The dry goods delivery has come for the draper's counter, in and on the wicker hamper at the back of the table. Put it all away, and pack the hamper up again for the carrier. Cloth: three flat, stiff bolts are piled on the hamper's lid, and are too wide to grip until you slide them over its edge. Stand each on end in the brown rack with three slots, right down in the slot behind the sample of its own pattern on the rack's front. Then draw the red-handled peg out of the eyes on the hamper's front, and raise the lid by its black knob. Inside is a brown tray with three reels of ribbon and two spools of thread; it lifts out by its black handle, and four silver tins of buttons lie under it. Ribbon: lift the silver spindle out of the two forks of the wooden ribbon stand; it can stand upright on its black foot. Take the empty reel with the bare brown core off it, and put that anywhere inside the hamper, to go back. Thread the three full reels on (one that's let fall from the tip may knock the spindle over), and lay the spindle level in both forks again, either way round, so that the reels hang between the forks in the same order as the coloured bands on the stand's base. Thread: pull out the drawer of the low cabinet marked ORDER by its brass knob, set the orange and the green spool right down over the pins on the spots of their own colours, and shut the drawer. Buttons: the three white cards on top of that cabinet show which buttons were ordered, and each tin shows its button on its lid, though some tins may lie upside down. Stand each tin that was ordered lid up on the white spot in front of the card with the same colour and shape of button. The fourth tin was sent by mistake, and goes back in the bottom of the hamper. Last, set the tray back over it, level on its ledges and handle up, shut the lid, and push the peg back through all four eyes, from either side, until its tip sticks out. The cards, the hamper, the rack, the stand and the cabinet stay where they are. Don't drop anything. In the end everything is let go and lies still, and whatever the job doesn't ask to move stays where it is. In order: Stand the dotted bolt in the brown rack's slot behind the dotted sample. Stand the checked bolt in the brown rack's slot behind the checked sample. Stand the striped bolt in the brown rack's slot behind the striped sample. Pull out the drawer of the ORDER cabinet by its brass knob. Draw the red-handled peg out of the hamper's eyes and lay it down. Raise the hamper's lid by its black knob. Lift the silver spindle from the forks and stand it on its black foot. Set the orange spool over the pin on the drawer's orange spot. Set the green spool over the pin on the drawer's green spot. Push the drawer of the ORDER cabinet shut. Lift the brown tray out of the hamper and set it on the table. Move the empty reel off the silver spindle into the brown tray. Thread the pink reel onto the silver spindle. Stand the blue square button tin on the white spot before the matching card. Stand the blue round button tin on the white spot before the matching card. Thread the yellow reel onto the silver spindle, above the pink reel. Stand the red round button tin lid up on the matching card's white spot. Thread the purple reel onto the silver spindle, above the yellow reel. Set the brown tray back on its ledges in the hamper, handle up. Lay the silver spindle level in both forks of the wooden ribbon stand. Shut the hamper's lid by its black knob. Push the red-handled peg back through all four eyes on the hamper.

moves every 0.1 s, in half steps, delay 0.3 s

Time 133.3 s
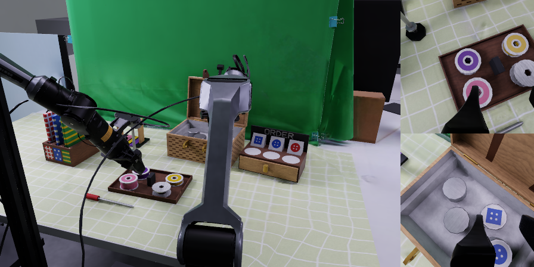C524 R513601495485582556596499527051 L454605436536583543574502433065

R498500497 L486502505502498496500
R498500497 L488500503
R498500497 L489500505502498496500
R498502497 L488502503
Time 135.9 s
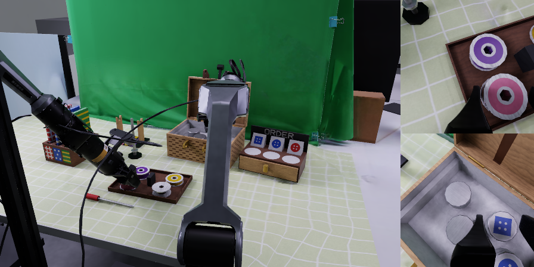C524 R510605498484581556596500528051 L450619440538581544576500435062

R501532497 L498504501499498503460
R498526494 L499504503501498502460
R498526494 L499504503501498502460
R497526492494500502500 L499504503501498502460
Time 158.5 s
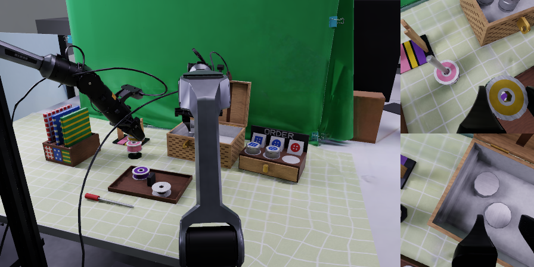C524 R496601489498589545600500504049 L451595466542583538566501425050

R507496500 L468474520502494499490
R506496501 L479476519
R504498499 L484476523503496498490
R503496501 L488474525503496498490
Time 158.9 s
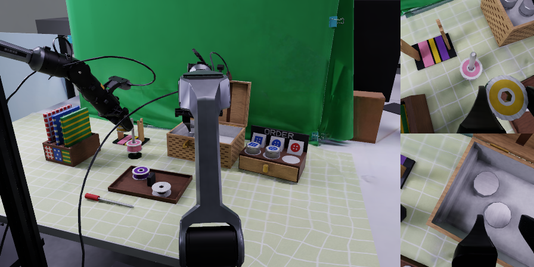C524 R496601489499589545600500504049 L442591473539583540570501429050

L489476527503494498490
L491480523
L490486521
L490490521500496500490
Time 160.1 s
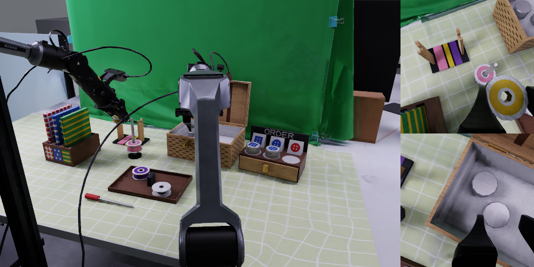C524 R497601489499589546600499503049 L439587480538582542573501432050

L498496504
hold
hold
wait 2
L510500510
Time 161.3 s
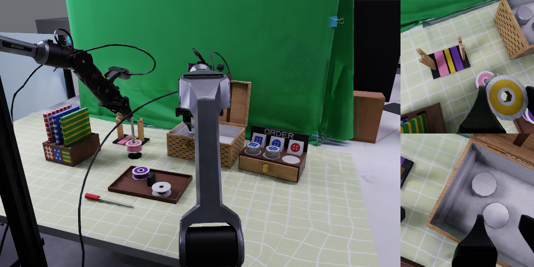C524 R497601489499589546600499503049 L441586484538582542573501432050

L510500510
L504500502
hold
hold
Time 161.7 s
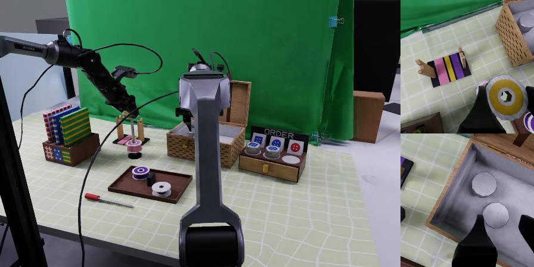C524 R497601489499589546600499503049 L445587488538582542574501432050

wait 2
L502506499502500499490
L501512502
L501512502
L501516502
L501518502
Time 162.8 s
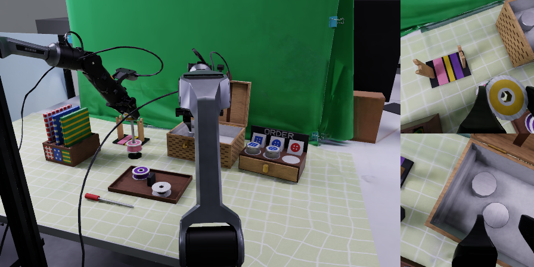C524 R497601489499589546600499503049 L445589488538582542573501432050

L501504502
L501504502
hold
hold
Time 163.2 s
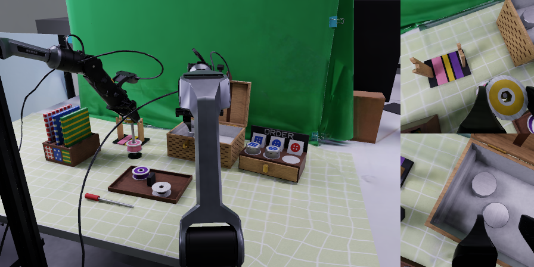C524 R497601489499589546600499503049 L445591488538582542573501432050

hold
hold
hold
R506520513501500502506 L498524501
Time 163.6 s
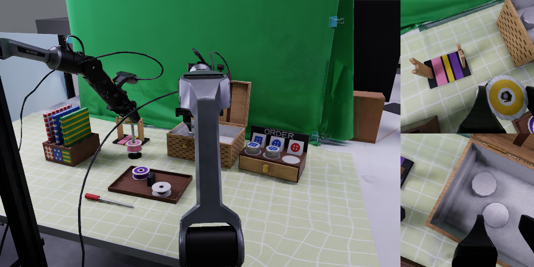C524 R497601489499589546600499503049 L445591489539582543573501432050

R513540523501502502506 L499548503
R512538521 L499566503
R506532515 L499570503
R500518510 L501568504
R496508508 L501566504
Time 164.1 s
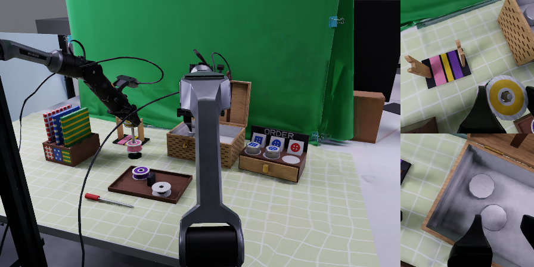C524 R499603490500589546600499502054 L445596488539582543573501432050

R496520505 L501544504
R496536505 L499520503
R497546502 L501502502503500501515
R497552499 L501496502503500501515
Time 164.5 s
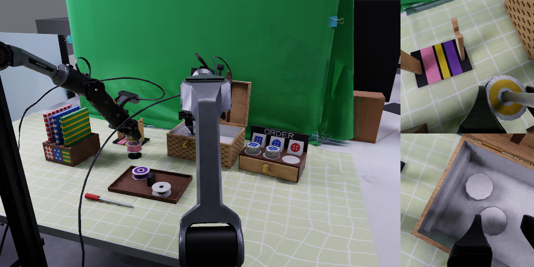C524 R499605491500589546600499502054 L445607488538582542573501432050

R496542498 L501496502502500499513
R498532497
R498530494 L490474485
R497526495 L478450469
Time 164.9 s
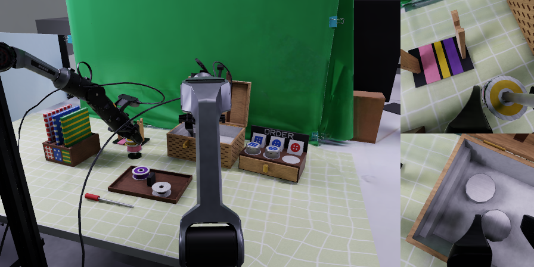C524 R499608492500588548600500501054 L445609489538582543574501433062

R498520497 L474436462498500501500
R498518497497498499460 L478428454499502496500
R498516497497498499460 L481430445500504493500
R498512497497498499460 L487440446502504492500
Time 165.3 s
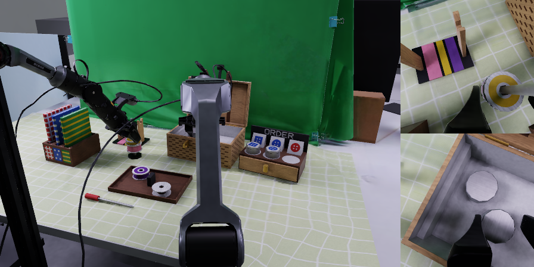C524 R499610492500588547600500501054 L443606487538582543574501433063

R498512497497500499460 L497460432513506487495
R498510497497500499460 L501478420524508479495
R498510497 L504488439521506481500
R498510497 L509486438518512470494
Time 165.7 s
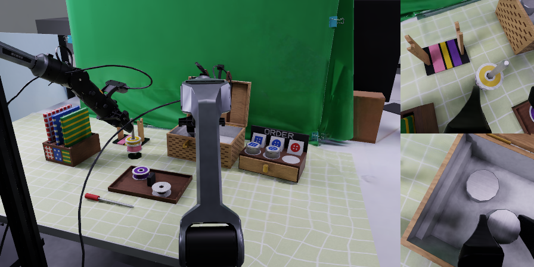C524 R499610492500588547600499502042 L440595480542579545573500432062

R498508497 L508482431515516465495
R499508498 L508484444511512470500
R497478495 L506482445505514468495
R494448495 L502482443498516462495
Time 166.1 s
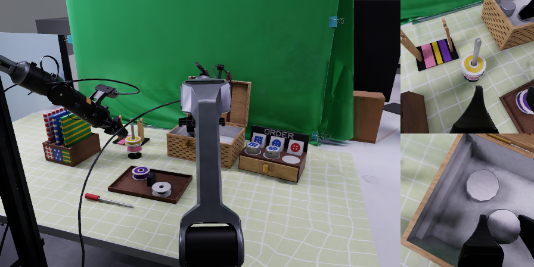C524 R499610492500588547600499502042 L439595469552569550570499429055

R494450495 L500486451497514471500
R493424493 L502486453491514472500
R489396495507498500490 L503486452488514472500
R491388497509498499490 L502488453487514475500
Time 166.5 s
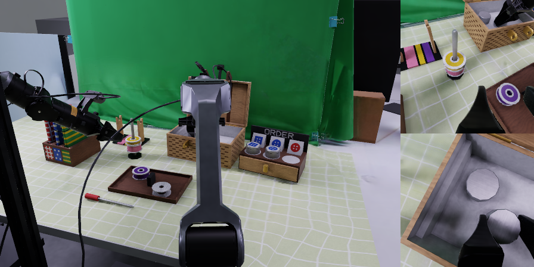C524 R499610491500589545600500502042 L439594459567558547563489423050

R488372489512498497490 L501490448485516474500
R485366481514496493490 L501488448480516475500
R485376481514496493490 L500488454481514476500
R472406470518488483490 L501492448475516478500
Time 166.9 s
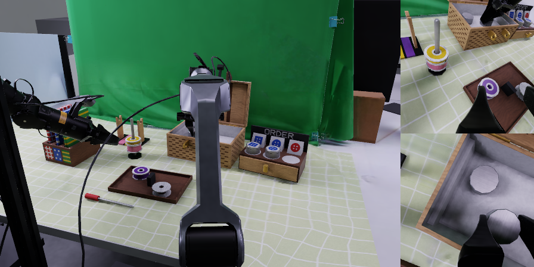C524 R498604489499591541600499503042 L439594452577551538555475420050

R462434456522480475490 L500494444470518477500
R452452448527472469490 L497494439463518477500
R448456453533466470490 L499494438459520479500
R451454456536464475490 L498498441457522483500
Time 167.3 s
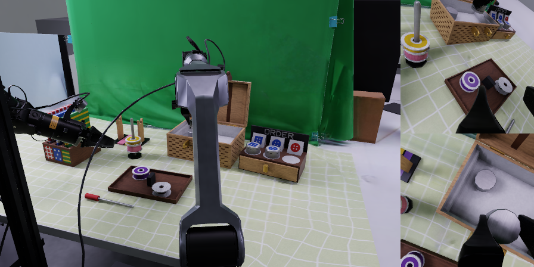C524 R495593484503590544599493507042 L439593444586544526545459421050

R452452458536462478490 L496500442457522486500
R453452460536460482490 L494500446456522489500
R450452459536460485490 L494500448456522489500
R448452460535458488490 L496500466469516494500
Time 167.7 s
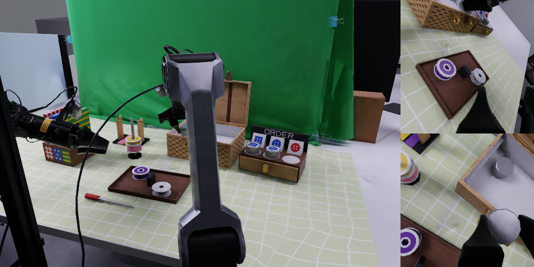C524 R487595473508585553594476525042 L438591435592537507531438428050

R447454459535456491490 L499500481483510497500
R446454457535456495490 L501502494493504500500
R445456455535454498490
R443456452533454499490 L501502502
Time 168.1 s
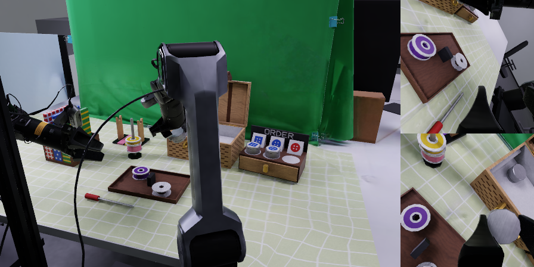C524 R480595464502577564583463541042 L438591427594532490520423440050

R442456450533452502490 L500502500
R443458449532452505490
R446458450531452506490
R445458448528452510490
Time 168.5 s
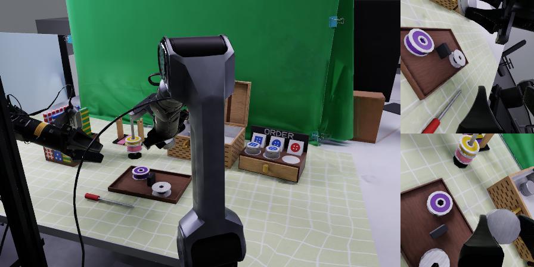C524 R473595454487569571571456555042 L438591427594532489520421441050

R445458445525452512490
R446460443522454514490
R445462441520454515490
R449464443517456518490
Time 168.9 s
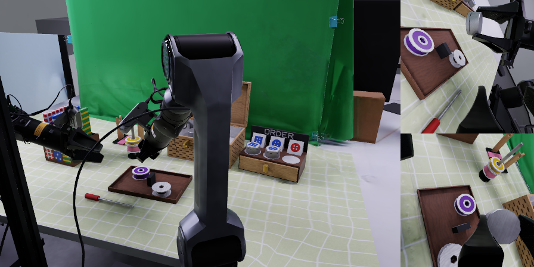C524 R464596444466561571554451568042 L438591427594532489520421442050

R456464450514462517490
R463464460513468515490
R472472473512476514490
R481478484512482511490
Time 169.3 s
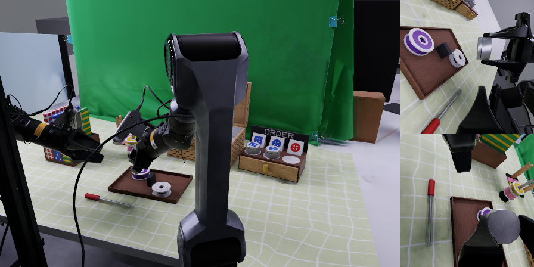C524 R456596433445555563539450578042 L438592427594532489520421442050

R486484490513486508490
R489488495511490505490
R492488498509492506490
R492486503507494507490
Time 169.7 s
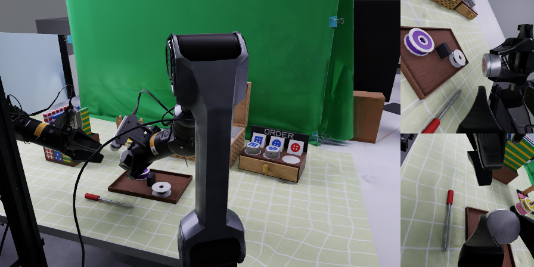C524 R451595427433550555531451582042 L438592427594532489520421442050

R492486503508494509490
R492486503510494508490
R495482506509498506490
R497478509508500504490
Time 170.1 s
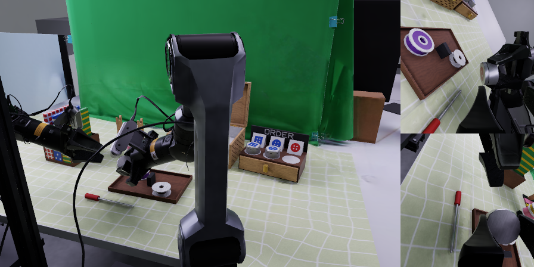C524 R450598424430549551527451583042 L438592427594532489520421441050

R499476513508502504490
R499476513508502504490
R499476513508502504490
R498476511506502505490
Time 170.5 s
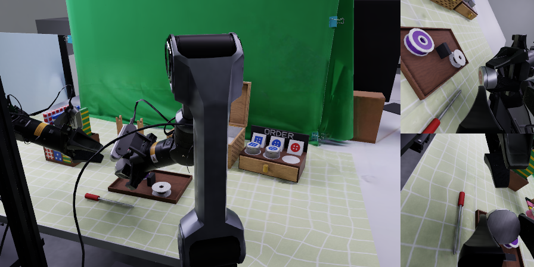C524 R449599423428548550525450583042 L438592427594532489520421441050

R500478510506502505490
R498480508507500503490
R500482507
R500486507
R501492504
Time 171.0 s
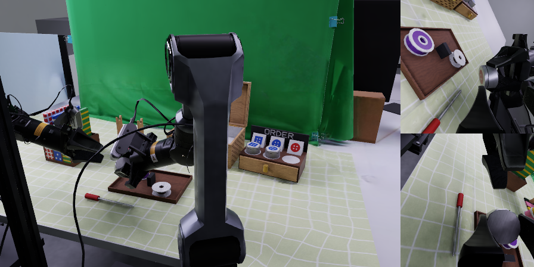C524 R449598424428547551526450583042 L438592427594532489520421441050

R501496502
hold
hold
hold
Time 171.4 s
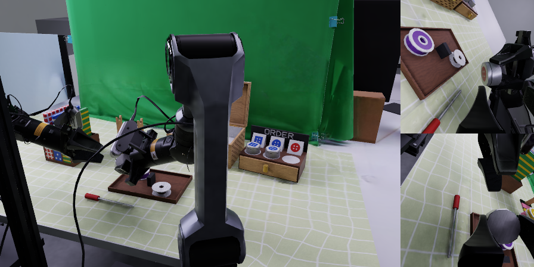C524 R449596424428545552527449582042 L438592427594532489520421441050

hold
L518504498503492512500
L534506496508484522500
L530504501506482520500
L528504510505484514500
L527506508504488509500
L529506507505492507500
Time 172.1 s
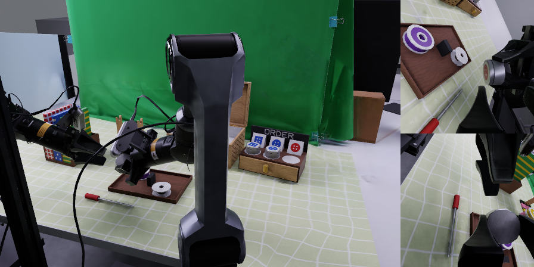C524 R449596424428545552526448582042 L440593425592538491526424440050

L520504508503492505500
L517506508502494503500
L516508506
L519508506
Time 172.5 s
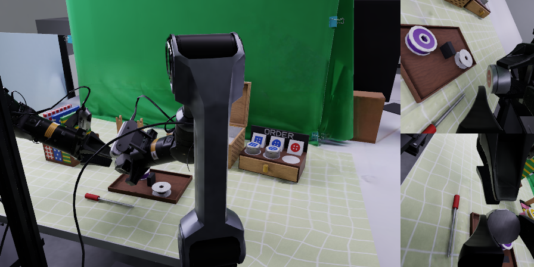C524 R449596424428545552526448582042 L444594425590543497533427440050

L519508506
L519508506
L513506505
L509504506
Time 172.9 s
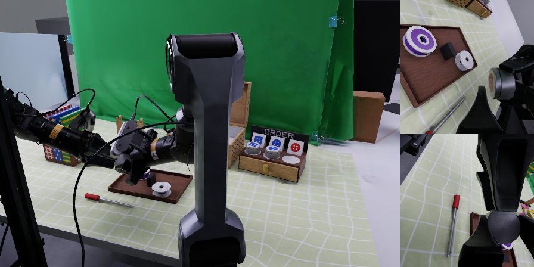C524 R449596424428545552526448582042 L447595425590544498534427440050

L505502507
L503500505
L503500505
L502500506501498502460
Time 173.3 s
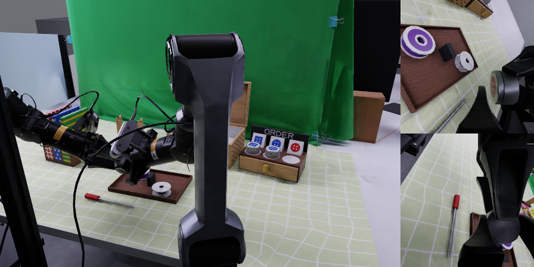C524 R449596424428545552526448582042 L449596425590544498534427441050

L501500504501498502460
L501500502501500502464
L499502503501500502477
L499502503501498502477
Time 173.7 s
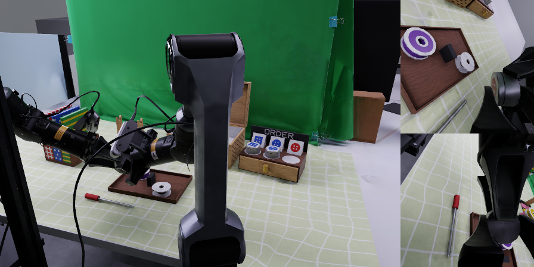C524 R449596424428545552526448582042 L449596426590544498534428440030

L498502501500498500477
hold
L497500499
L496500501
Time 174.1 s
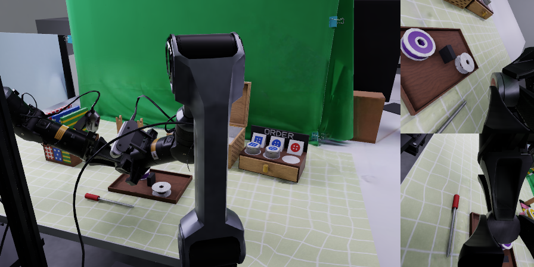C524 R449596425428545552526448581042 L449596426590544498534428440024

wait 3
R500500500498500501516
R500500500498500501516
R498500501498500501515
L503494498
R502506499 L505490497
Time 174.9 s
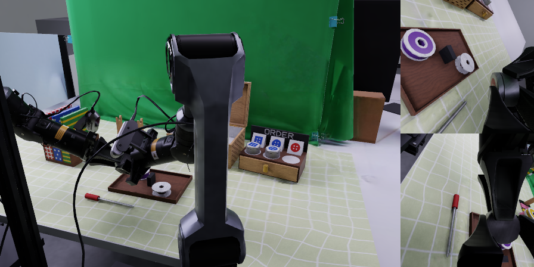C524 R449596425428545552526448581049 L449597426589545499535428440024

R502506499 L505490497
R502506499 L503490498
R502504499 L503492498
R502504499 L503492498
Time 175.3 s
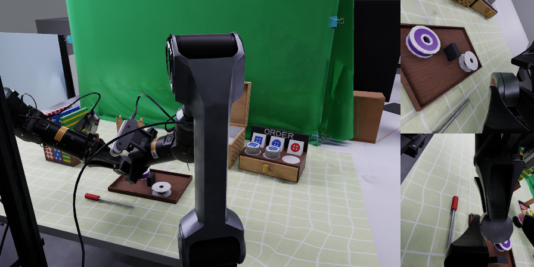C524 R449595425427544552527448581058 L448598426589546500537429441024

R514496488 L503494498
R524488479501500502500 L502496499
R531484474
R528486474499498503500 L501498502519510499490
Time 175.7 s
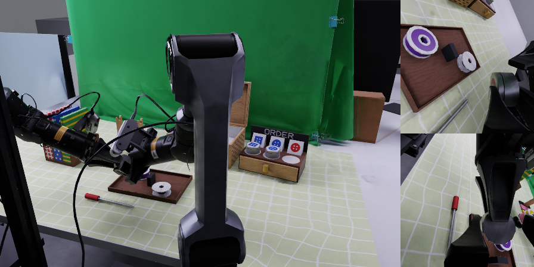C524 R449595425427545552526448581058 L449597426589545499536428441024

R526488477 L501500502534518501490
R522492480 L502500499543522499490
R519494482498498504500 L502500499542522501490
R516496484 L502502499539520500490
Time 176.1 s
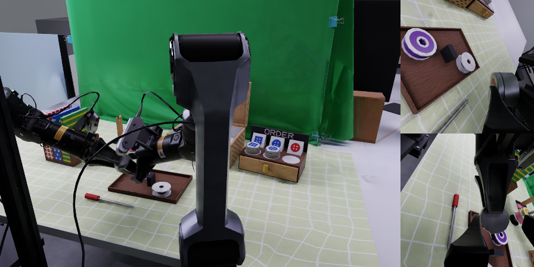C524 R453592422426543552526447581058 L449597426590544499534430437024

R516496484 L500502500537518501490
R511498488 L500502500527514501490
R508500490 L500502500556526500490
R504502492 L500502500588542500490
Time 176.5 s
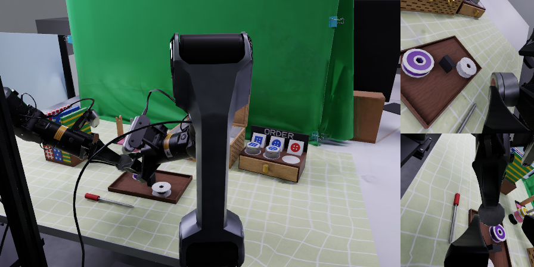C524 R456591420425542551526448581058 L449596425590544499525446420024

R503502493 L502502499615554501490
R504502495 L502502499624558500490
R502502496 L502502499626560500490
R503504498 L501504502628560499490
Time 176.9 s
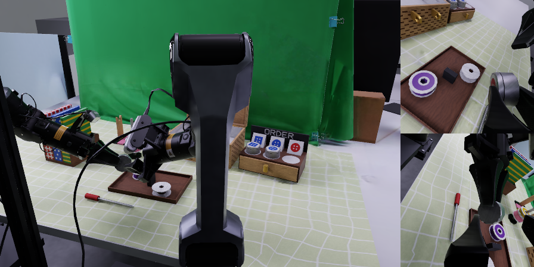C524 R457590419425542551526448581058 L449596425590544499510476403024

L500504500628560499490
L500504500628560499490
L500504500626558500490
L500504500625558502490
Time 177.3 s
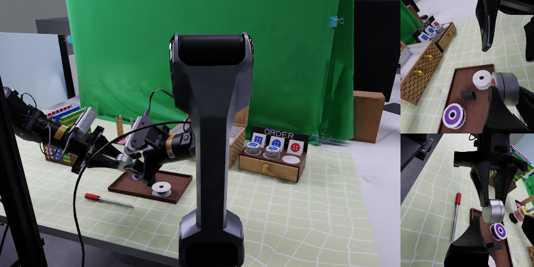C524 R457591419425542551526448582058 L449596425590544499477544413024

L500504500625558502490
L501504502626558500490
L501504502628558502490
L501504502628558502490
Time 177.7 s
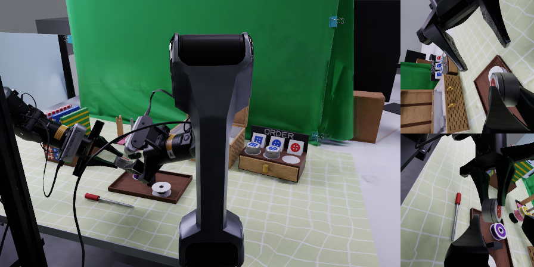C524 R457591419425542551526449582058 L449596425590544499458587474024

L500506500586540502490
L499508498546522503490
L499508498514506503490
L499506498
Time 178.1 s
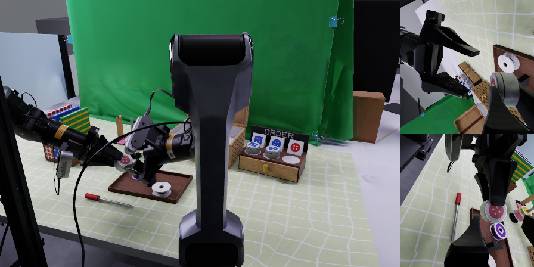C524 R457591419425542551526449582058 L449596425590543499462580547024

L499506498
L499508498
L499508498
L499506498
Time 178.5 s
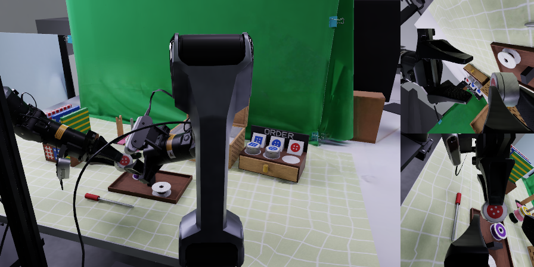C524 R457591419425542551526449582058 L449596425590543499466573560024

L497506499
L498506501
L498506501
L498504501
hold
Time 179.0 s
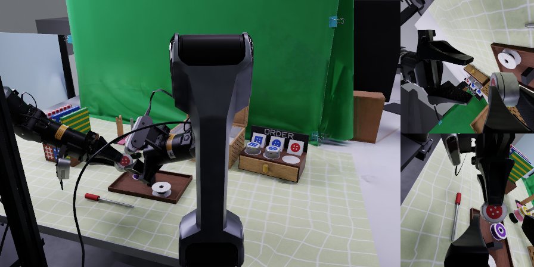C524 R457591419425542551526448582058 L449596425590544498466572560024

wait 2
R486510512
R474518523500502500500
R468522527
R480514524
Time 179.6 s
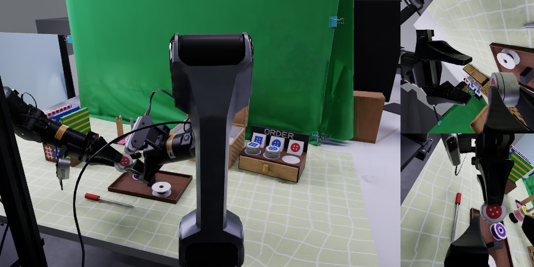C524 R457591419425542551526449582058 L449596425590544499465572560024

R484510523
R483508521
R480510521
R484508519
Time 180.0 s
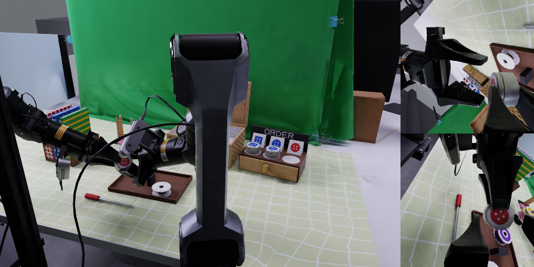C524 R453594421425542551528450582058 L449596425590544499465572560024

R485508517
R485508517
R487506516
R490502514
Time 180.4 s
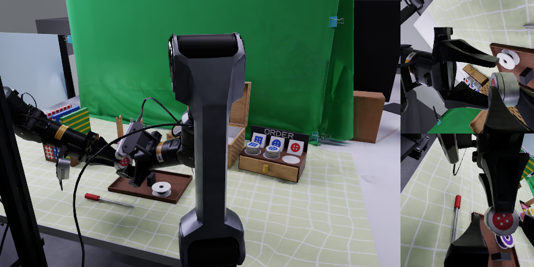C524 R451596423425542551528450582058 L449596425590544499465572560024

R494500509
R496498508
R497498507
R497498507502500496460
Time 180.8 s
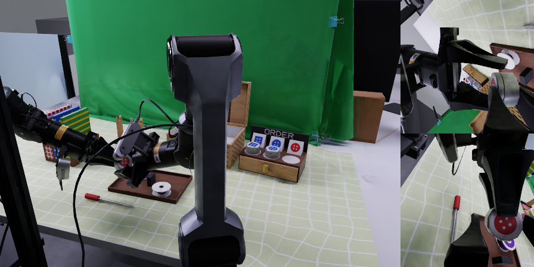C524 R449597424425542551528450582058 L449596425590544499465572560024

R496500505503500498460
R497500502502500499460
R498500501502500499460
R498498501502500499460
